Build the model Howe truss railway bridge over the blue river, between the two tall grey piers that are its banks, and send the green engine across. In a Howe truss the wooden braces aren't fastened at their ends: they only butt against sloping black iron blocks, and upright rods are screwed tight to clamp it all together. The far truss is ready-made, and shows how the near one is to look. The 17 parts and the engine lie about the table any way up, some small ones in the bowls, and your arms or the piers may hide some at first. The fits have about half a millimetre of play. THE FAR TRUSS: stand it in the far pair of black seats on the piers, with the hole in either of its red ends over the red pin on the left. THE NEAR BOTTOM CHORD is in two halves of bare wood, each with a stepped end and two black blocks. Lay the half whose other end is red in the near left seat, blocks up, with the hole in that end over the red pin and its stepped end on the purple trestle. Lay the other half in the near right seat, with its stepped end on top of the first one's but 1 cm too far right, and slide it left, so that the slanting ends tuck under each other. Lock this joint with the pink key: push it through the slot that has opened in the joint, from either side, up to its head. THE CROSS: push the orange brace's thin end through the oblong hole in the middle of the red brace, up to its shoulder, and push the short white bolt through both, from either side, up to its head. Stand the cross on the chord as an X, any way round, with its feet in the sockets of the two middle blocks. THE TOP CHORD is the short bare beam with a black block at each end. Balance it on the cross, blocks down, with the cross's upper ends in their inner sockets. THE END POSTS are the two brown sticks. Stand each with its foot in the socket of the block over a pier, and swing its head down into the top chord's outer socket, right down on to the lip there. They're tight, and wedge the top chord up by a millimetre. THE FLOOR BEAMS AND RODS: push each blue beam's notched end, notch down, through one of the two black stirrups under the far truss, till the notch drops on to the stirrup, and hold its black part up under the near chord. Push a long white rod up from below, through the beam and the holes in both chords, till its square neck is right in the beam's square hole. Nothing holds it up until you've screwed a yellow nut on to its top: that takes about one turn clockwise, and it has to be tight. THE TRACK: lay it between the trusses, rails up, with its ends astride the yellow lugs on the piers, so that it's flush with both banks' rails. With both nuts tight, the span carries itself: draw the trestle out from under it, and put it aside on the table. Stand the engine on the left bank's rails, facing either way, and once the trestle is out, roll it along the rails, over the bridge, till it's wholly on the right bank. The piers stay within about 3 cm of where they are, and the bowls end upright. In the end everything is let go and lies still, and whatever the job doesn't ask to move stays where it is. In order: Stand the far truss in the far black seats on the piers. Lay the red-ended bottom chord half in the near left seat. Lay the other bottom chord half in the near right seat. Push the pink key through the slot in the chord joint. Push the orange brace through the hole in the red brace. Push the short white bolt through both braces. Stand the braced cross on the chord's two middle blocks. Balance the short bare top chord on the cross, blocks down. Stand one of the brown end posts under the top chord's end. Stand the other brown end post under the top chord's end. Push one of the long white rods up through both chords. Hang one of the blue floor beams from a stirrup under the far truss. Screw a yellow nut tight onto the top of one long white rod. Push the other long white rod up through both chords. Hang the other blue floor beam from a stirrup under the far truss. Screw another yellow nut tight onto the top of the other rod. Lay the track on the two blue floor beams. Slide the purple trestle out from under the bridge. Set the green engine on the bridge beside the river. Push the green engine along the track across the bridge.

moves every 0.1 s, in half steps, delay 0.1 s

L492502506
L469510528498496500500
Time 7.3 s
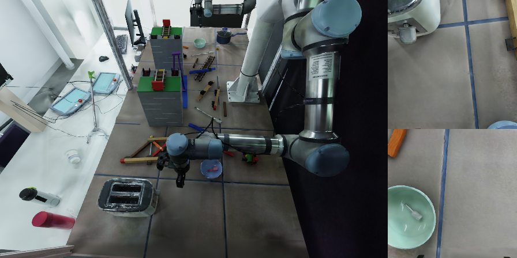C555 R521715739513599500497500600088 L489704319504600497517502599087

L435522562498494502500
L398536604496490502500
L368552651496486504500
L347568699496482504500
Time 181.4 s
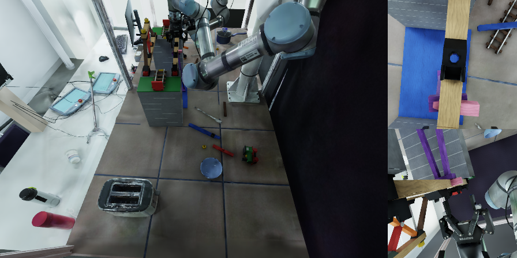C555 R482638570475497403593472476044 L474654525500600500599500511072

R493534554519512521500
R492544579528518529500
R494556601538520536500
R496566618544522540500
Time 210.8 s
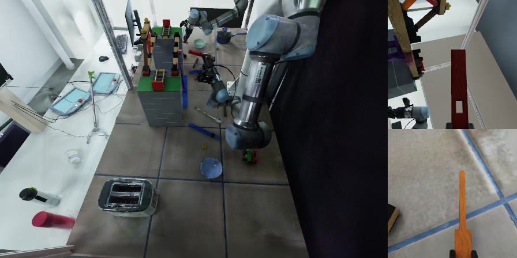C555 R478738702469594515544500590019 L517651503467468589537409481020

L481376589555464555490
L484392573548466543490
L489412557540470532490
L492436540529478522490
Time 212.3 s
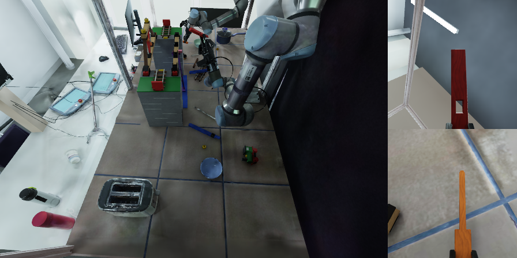C555 R478737702468594515544501590019 L514629519466430563569436466020

R500464436483514521490
R501452416475518525490
R504438398468522530490
R509424379460526534490
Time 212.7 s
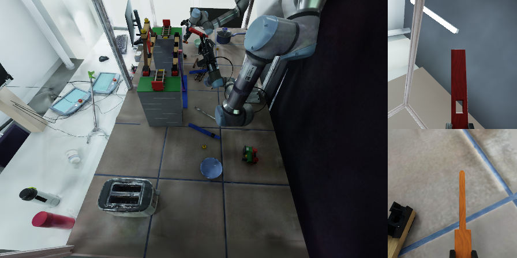C555 R478733695462592511549510587019 L514629519466430563569436466020

R515410365452530535490
R522396353446532537490
R529380342438534535490
R537366336430534534490
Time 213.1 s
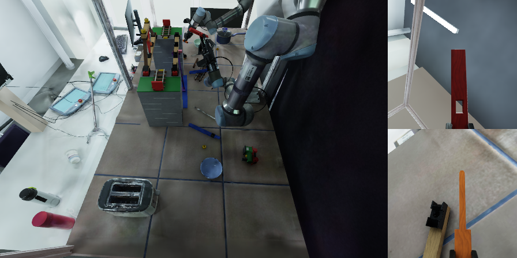C555 R479722677447585498556537574019 L514629519466430563569436466020

R545354331422534530490
R553342331415534527490
R561332332411532523490
R569326338407530517490
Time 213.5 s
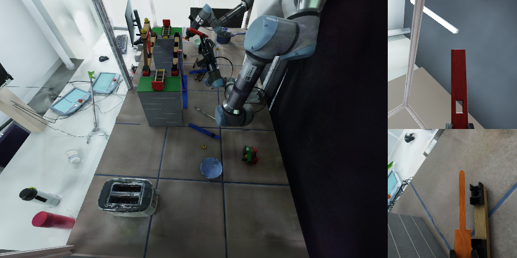C555 R484707659437575482558561553019 L514629519466430563569436466020

R574320348406528511490
R576320358406524507490
R577324372408522503490
R576330386412518499490
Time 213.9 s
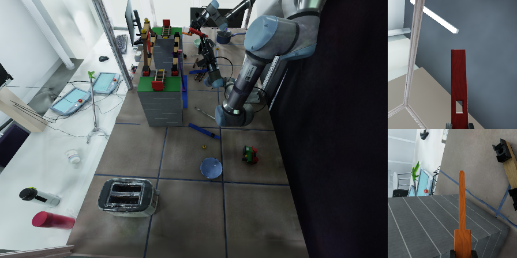C555 R493683639428559462558580514019 L514629519466430563569436466020

R573342400418514497490
R567356416428512494490
R558376433438508493490
R547400447450506493490
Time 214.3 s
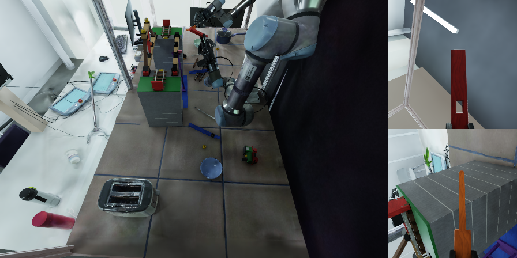C555 R502664627426545449559579484019 L514629519466430563569436466020

R534426464464504494490
R523454477476502497490
R513474487486502499490
R508486494492500498490
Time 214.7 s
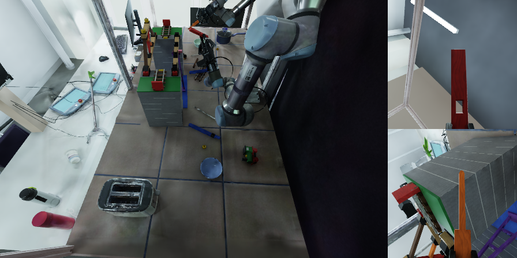C555 R505657623426539445560575472019 L514629519466430563569436466020

R504494496
R504496498
hold
hold
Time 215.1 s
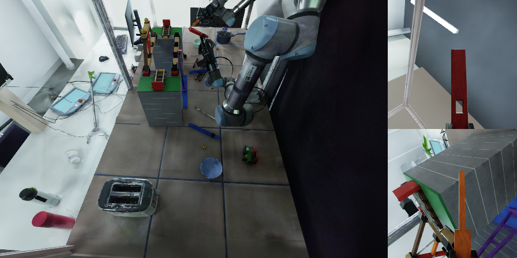C555 R506656622427538444561574470019 L514629519466430563569436466020

R500496494498500500490
R493492478490502499490
R485484453478502497490
R478474419462504492490
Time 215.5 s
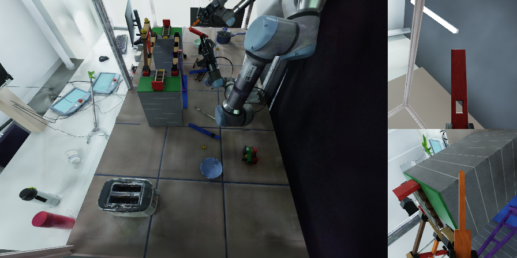C555 R506655621427537443561573468019 L514629519466430563569436466020

R472462385443504489490
R468450356429504482490
R469436329415502477490
R473422309402500469490
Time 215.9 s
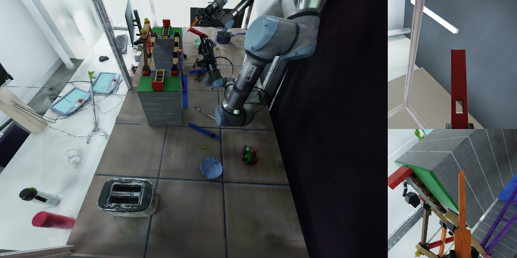C555 R503650609427527437563562454019 L514629519466430563569436466020

R481408295392498464490
R488396288386494458490
R498384288381490452490
R507376293379486449490
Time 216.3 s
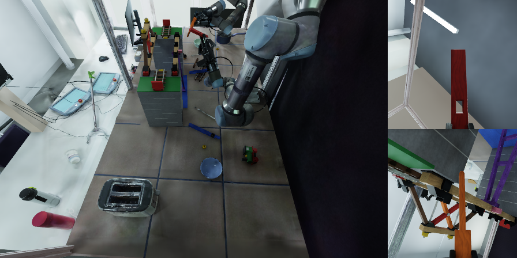C555 R500638582430505428571522433019 L514629519466430563569436466020

R515372303381484446490
R522372319385482444490
R527376338393480446490
R528386362403480449490
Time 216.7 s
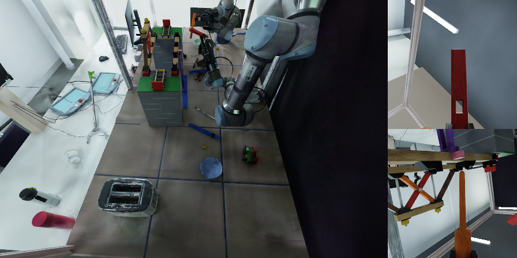C555 R502622559434484427575473439019 L514629519466430563569436466020

R526400384415480455490
R523418411432482462490
R516440435450486473490
R512462459469492482490
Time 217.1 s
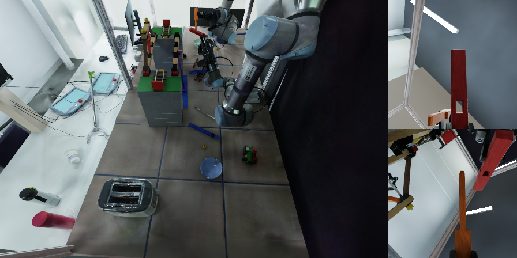C555 R505610546436471429571442460019 L514629519466430563569436466020

R507480476481496489490
R503492486492498494490
R502498492
R500502496
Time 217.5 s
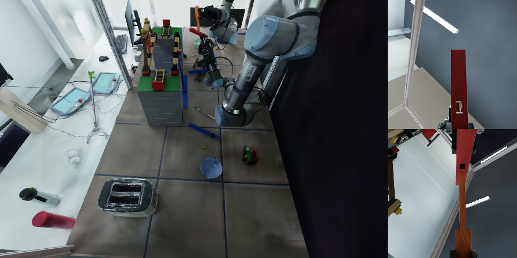C555 R506607543436468430569436466019 L514629519466430563569436466020

R500502496
R498504498
R498502498
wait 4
R500500500500500498490
R498500500502500496490
hold
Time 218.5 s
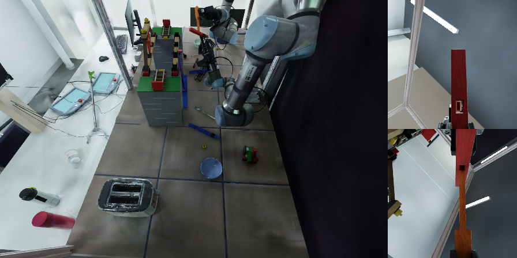C555 R506608542436469430569436466019 L514629519466430563569436466020

hold
hold
hold
hold
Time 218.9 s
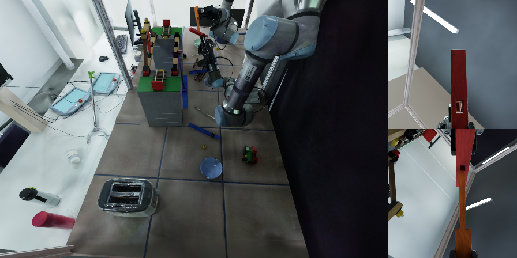C555 R505608542435470430568435465019 L514629519466430563569436466020

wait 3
R500502498
R502504496
R502506494
R502506492
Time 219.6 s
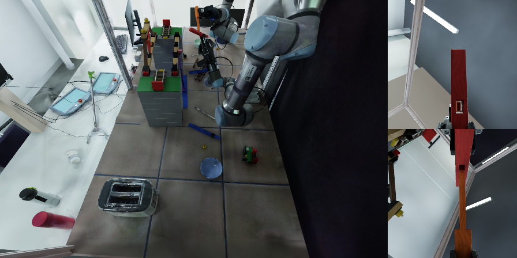C555 R506608542435470430568435466019 L514629519466430563569436466020

R501506490
R502506492
R502506492
R502506492
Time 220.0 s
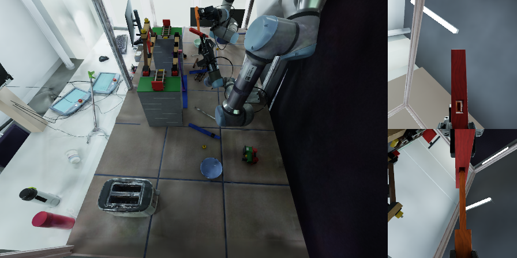C555 R506608542435470430568435466019 L514629519466430563569436466020

R502506492
R502506492
R502508492
R501508490
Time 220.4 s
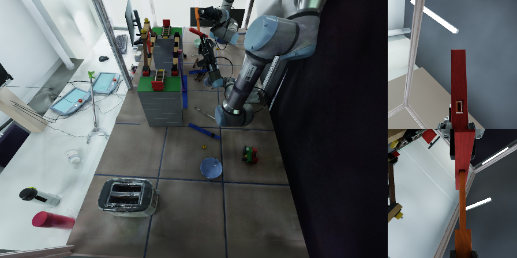C555 R506609541435470430568435466019 L514629519466430563569436466020

R500506492
R500504494
R500504496
hold
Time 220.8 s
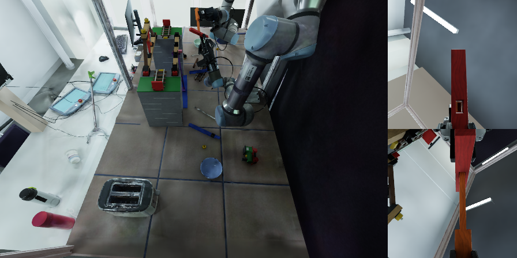C555 R506610540435470430568435466019 L514629519466430563569436466020

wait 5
R500502496
R502504494
R502504492
R502504492
R502504492
R502504492
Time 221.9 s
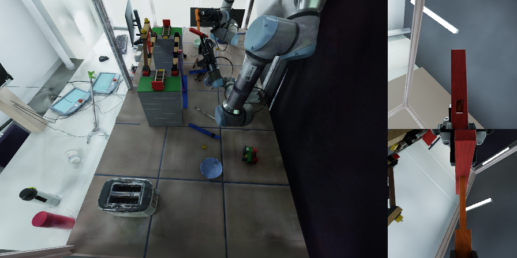C555 R506610539435470430568435465019 L514629519466430563569436466020

R502504492
R502504492
R500504494
R500504494
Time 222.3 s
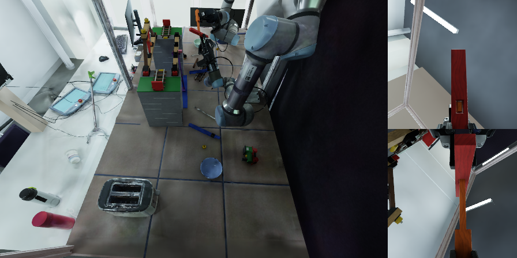C555 R506611538435470430568435465019 L514629519466430563569436466020

R500504494
R500504494
R502504494
R502504494
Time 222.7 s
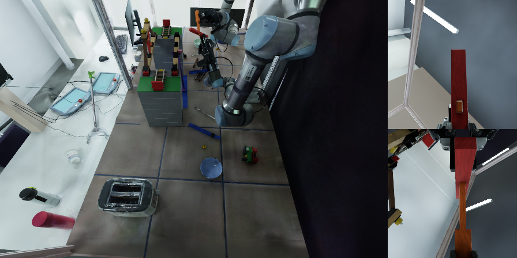C555 R506611537435470430568435466019 L514629519466430563569436466020

R502504494
R502504494
R500502496
hold
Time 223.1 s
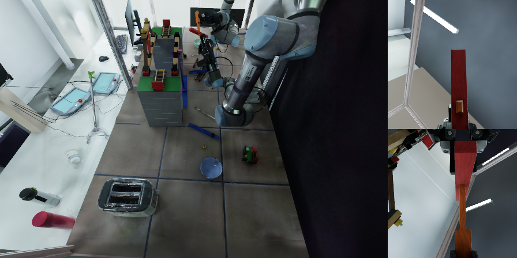C555 R506612536435470430568435465019 L514629519466430563569436466020

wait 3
R502504494
R501508490
R503510484
R503514480
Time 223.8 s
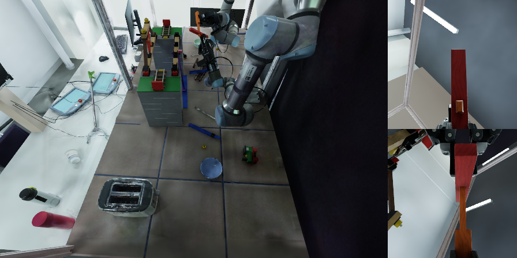C555 R507613535435470430568435466019 L514629519466430563569436466020

R503514478
R503514478
R503514478
R503516478
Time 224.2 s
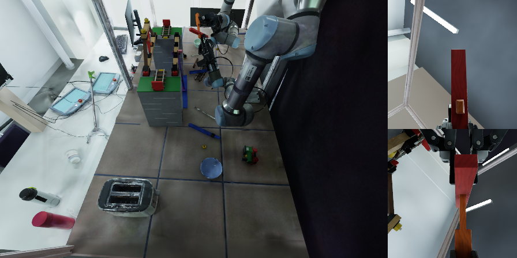C555 R507614533435470430568435466019 L514629519466430563569436466020

R503516478
R503516478
R503512482
R503510484
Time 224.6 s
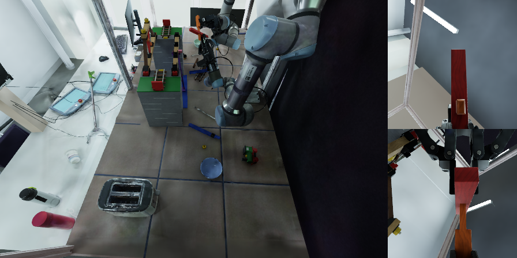C555 R507616530435470430568435466019 L514629519466430563569436466020

R503510484
R501510486
R501510486
R501508488
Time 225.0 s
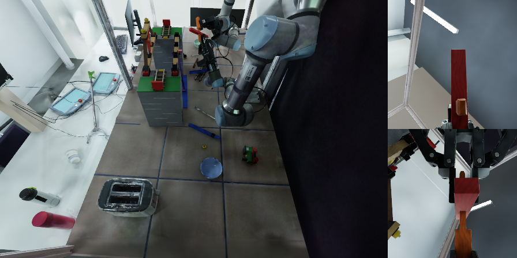C555 R507617528435470430568435466019 L514629519466430563569436466020

R501508488
R501508488
R501508490
R501506490
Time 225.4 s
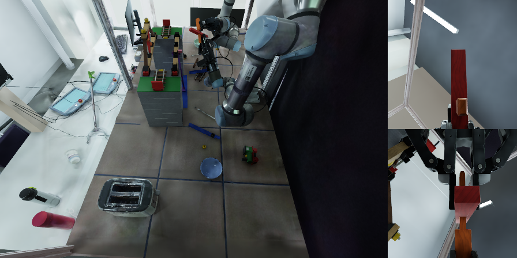C555 R508618527435470430568435466019 L514629519466430563569436466020

R502506492
R502506492
R502506492
R502506492
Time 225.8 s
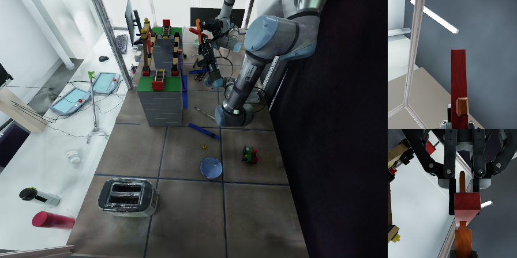C555 R508619526435470430568435466019 L514629519466430563569436466020

R502504494
R502504494
R502504494
R502504494
